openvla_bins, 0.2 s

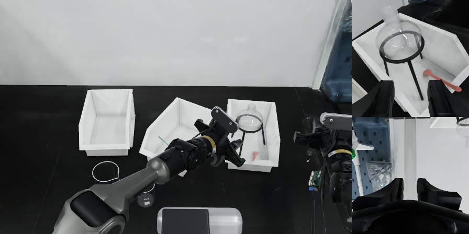R 358 17 873, 12 -55 83, -99 -7 10, 17. L 150 55 977, 61 -13 78, 65 65 -40, 29. Camera 843, 0 -75 -66

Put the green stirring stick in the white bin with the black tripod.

128 128 128 128 128 128 0 107 128 131 115 121 116 58
